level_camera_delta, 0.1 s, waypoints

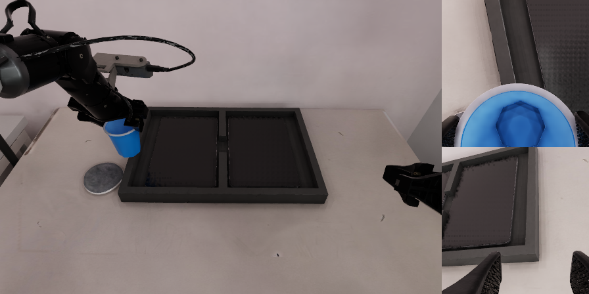R 268 310 254, -17 56 81, 97 25 3, 45. L -201 371 442, 7 91 41, 99 0 -16, 71. Camera 512, 0 70 71, 100 -1 0

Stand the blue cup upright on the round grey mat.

R478482535491495507496 L461497486501499500499
